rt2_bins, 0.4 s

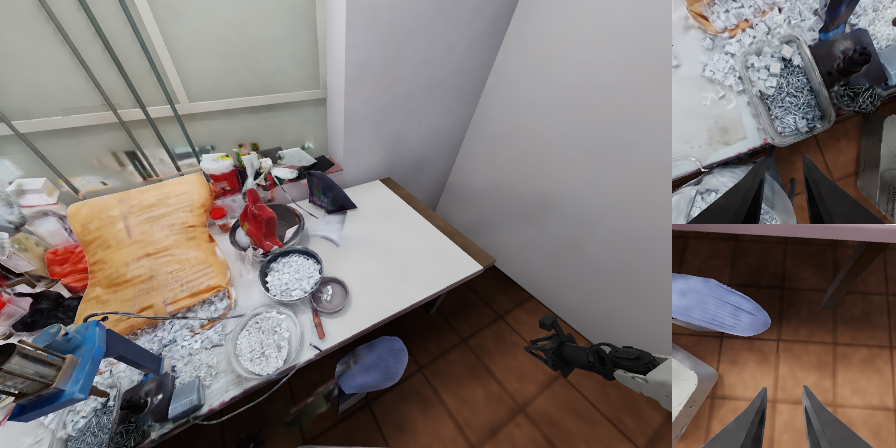R 400 -533 110, 47 27 -84, 50 -86 1, 29. L 97 739 200, 42 5 -90, 11 -99 0, 32. Base. Camera 159 58 833, 74 2 -67, 2 -100 -1

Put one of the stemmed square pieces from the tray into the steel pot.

0 128 128 128 128 128 128 170 155 135 98 124 128 116 149 128 128 128
